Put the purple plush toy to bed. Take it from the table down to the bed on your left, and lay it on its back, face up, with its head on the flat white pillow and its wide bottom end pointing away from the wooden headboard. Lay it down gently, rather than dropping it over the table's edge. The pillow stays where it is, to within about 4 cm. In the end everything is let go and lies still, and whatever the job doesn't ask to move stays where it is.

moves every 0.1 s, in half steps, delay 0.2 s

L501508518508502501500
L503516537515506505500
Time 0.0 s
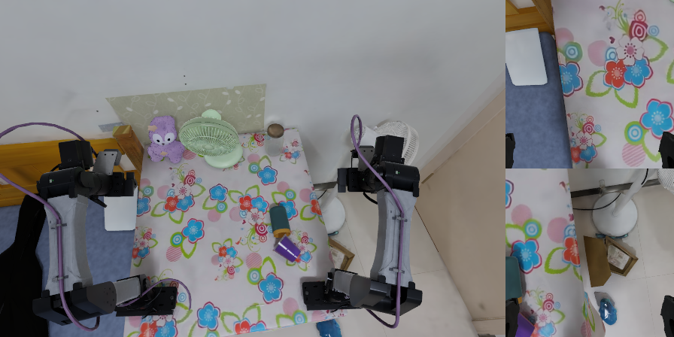C558 R576680350499589546600501500090 L399680348501588547600500499090

L507526564527510507500
L509524587541512511500
L511520608552514514500
L511512620560514517500
L512500626566514518500
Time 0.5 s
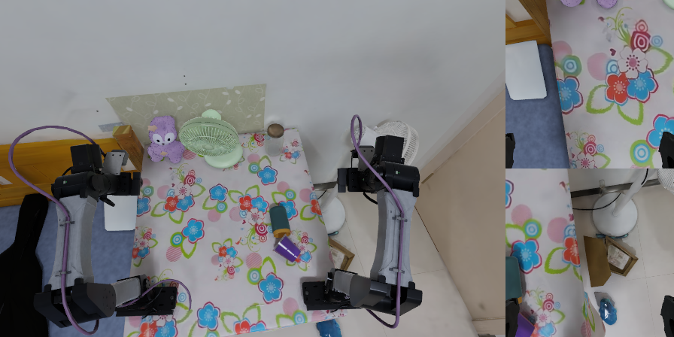C558 R576680350499589546600501500090 L400690357501583555600502494090

L513492628570514519500
L516482625572512519500
L517480621572512517500
L518480611570510517500
L518478603570508517500
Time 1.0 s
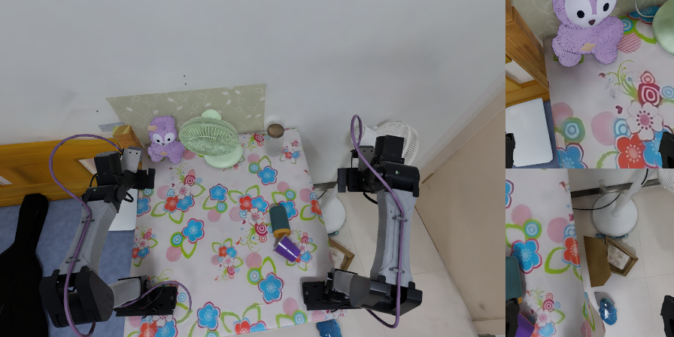C558 R576680350499589546600501500090 L403698374501565576599512488090

L518470591570506517500
L518464582570506515500
L516458568569504515500
L514454557565502514500
L513452543557500510500
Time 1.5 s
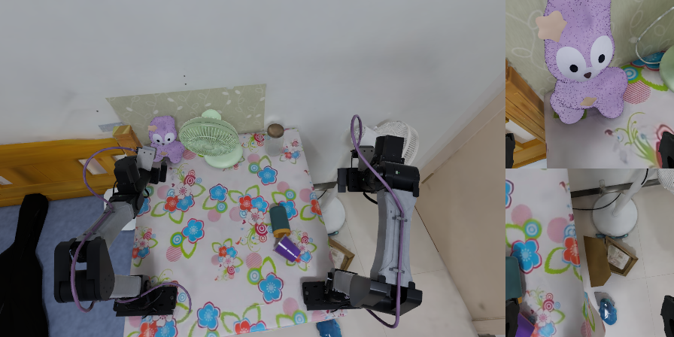C558 R576680350499589546600501500090 L408705391502536593596525488090

L508450532549500509500
L505452519537498507500
L502458511528498505500
L503468505518500503500
L502482502510500502500
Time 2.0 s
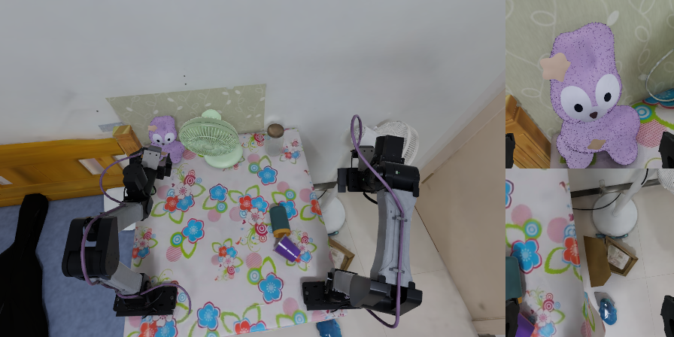C558 R576680350499589546600501500090 L409702396501515599595531494090

L502494500
hold
hold
hold
hold
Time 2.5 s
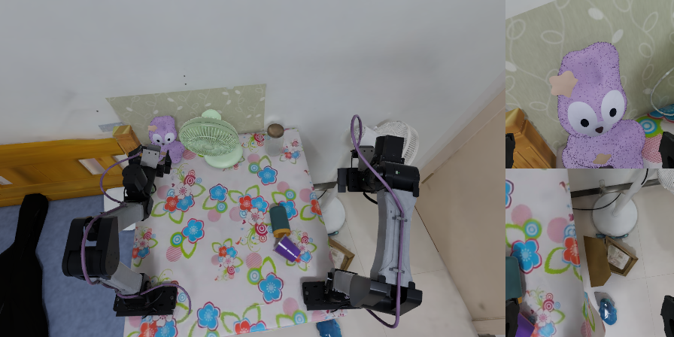C558 R576680350499589546600501500090 L409699396501511599595532496090

hold
hold
L498496522508500501500
L496492542516500501500
L494488566526500501500
L493466582538502501500
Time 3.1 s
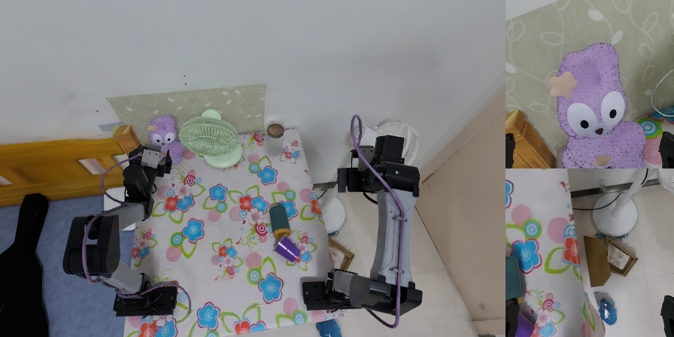C558 R576680350499589546600501500090 L410702398501510599595532496090

L490450575547502500500
L490446563547502500500
L492450545542502502500
L492454535536502501500
L492458521528502501500
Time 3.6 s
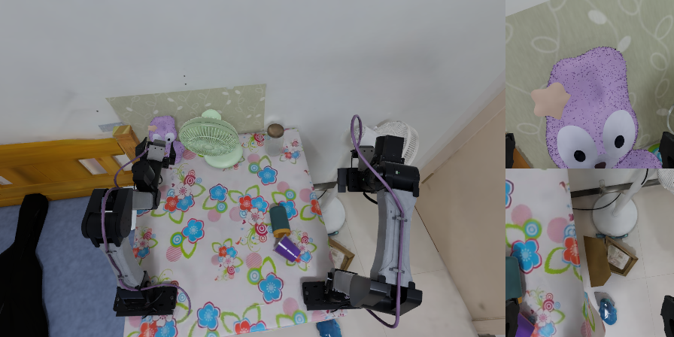C558 R576680350499589546600501500090 L409705411501496600594533500090

L492462511520502500500
L491466506514500501500
L491472506510500500500
L490478508506500499500
L490484508
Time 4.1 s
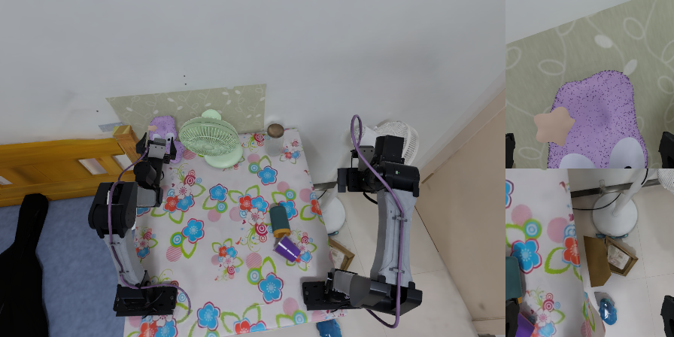C558 R576680350499589546600501500090 L410702414502483599594533504090

L491488506
L495496503
hold
hold
hold
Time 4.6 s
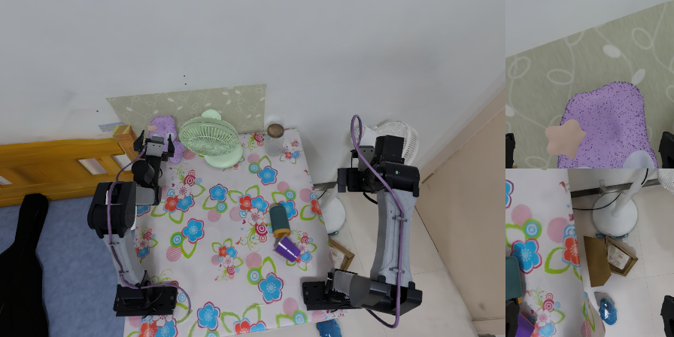C558 R576680350499589546600501500090 L408699415501481598594533505090

L500498520
L501494541
L502490557
L503496562
L506504558492500501500
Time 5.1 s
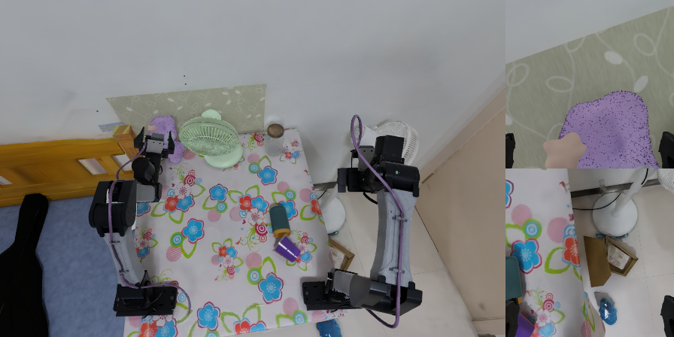C558 R576680350499589546600501500090 L408696420502478598594533506090

L510510555490500500500
L516514548490500500500
L516514544490500500500
L516520537492500501500
L519522532492500501500
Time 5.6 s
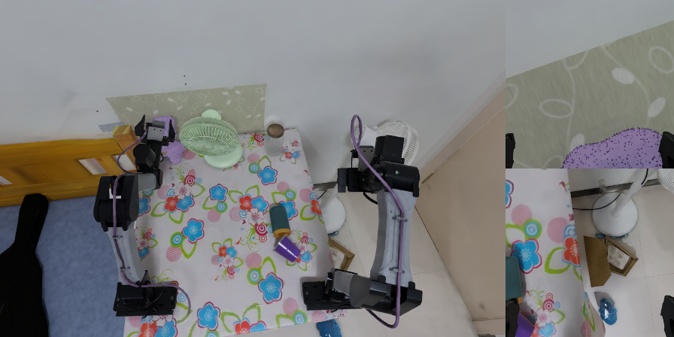C558 R576680350499589546600501500090 L408694430502478598594533506090

L518530526492500501500
L513532521492498501500
L509534518494498501500
L505534515494498501500
L504530513494498501500
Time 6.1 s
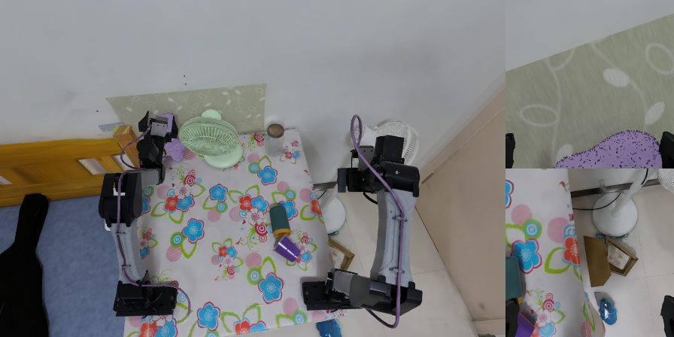C558 R576680350499589546600501500090 L410696435503479598594533504090

L504524509
L503516507
L503512505
L504510503
L504510503
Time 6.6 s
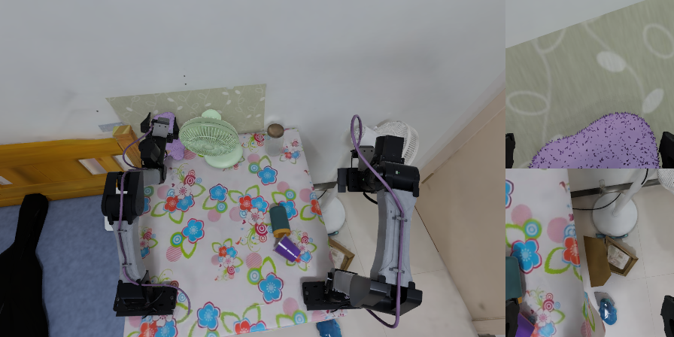C558 R576680350499589546600501500090 L410699437503480598594533504090

L504508503
L504508503
L504508503
L502506500
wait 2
L500500500500500500460
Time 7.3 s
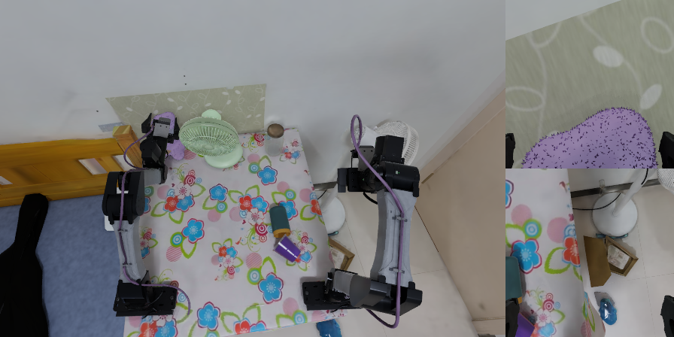C558 R576680350499589546600501500090 L410701437502482598594533504090

L500500500500500500460
L500502500500500500460
L500514500496500499460
L500516500494500499460
L502526502490500498476
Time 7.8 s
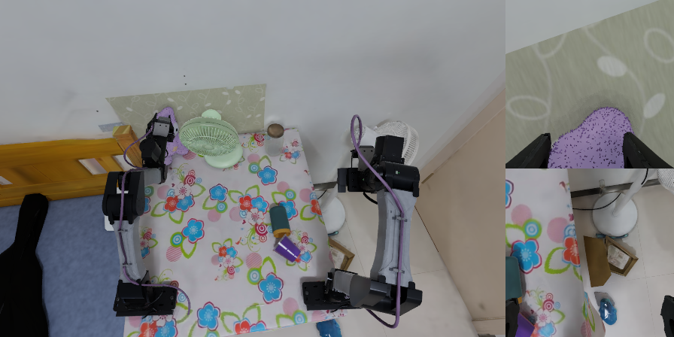C558 R576680350499589546600501500090 L410698437502478598594533506034

L504530503488502500494
L504526501490502500500
L504524501492502501500
L502520500492502501500
L502520500494502499500
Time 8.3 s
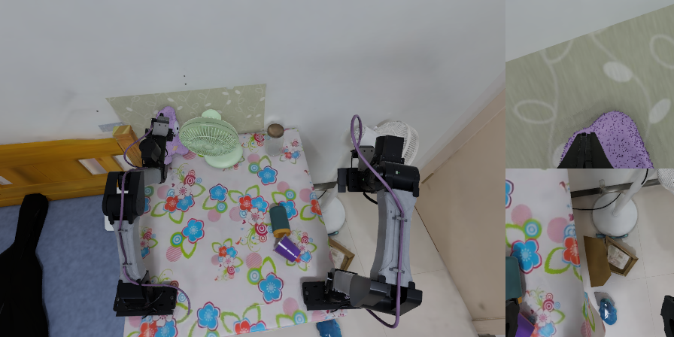C558 R576680350499589546600501500090 L410697437501477597594533507000

L502518500494500499500
L500516500
L500514500
L498512502
L496508501
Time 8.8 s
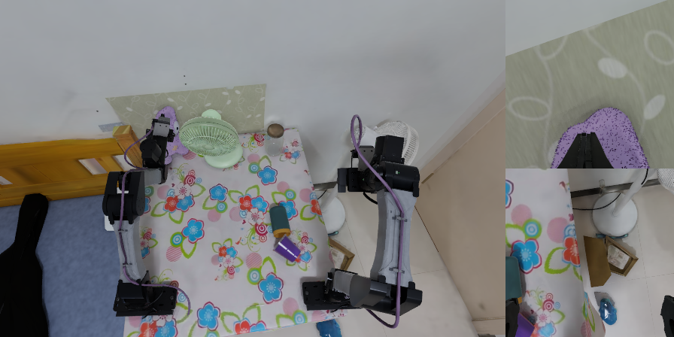C558 R576680350499589546600501500090 L411699437502479598594533506000

L494504501
L496502501
hold
hold
hold
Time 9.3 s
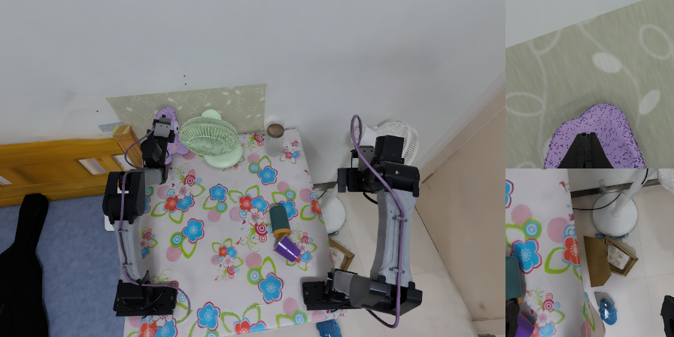C558 R576680350499589546600501500090 L411700437502480598594533505000

L495500493
L494498487
L494498479
L491492472
L484482467500502500500
L478468464502504498500
L469434460503512494500
L460388460508518489500
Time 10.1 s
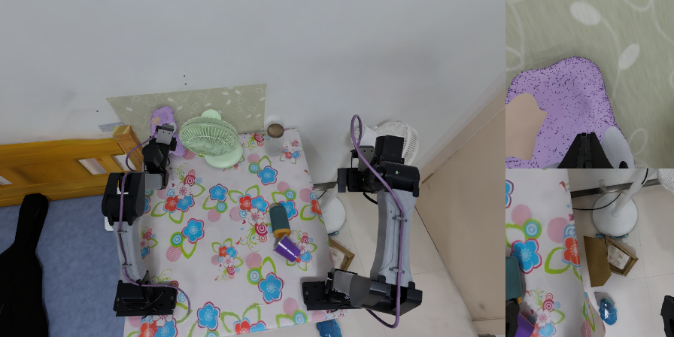C558 R576680350499589546600501500090 L411712433503495600594533499000

L464366463504528480500
L476366467496534475500
L488384465490540468540
L497404461482542464540
L501406462482540462540
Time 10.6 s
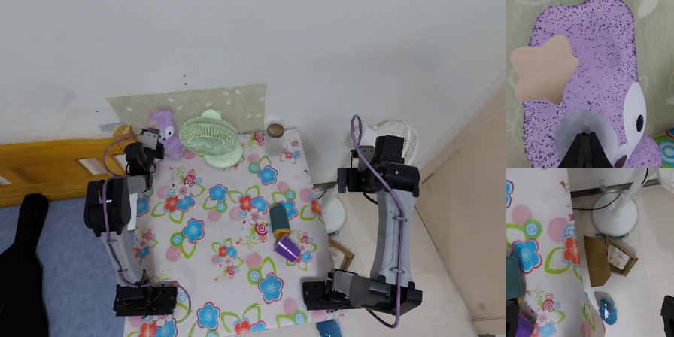C558 R576680350499589546600501500090 L402714424512517598597519485007

L503396464488536463540
L500382480499530469539
L497380493510524477520
L501380508523518488500
L504382513531512498500
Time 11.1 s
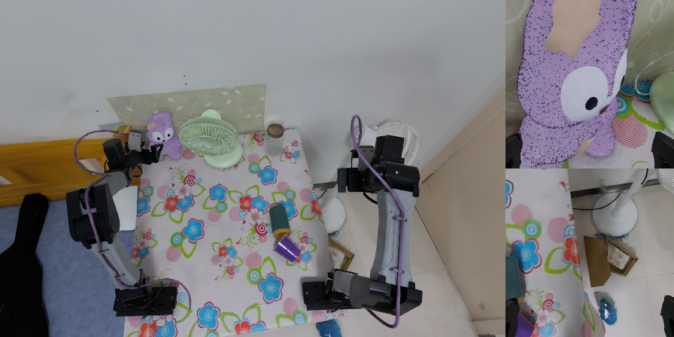C558 R576680350499589546600501500090 L399717415534539585594485469082

L505382519536510504500
L500378524541508508500
L497374526543506510500
L495370530545506510500
L495378528545504510500
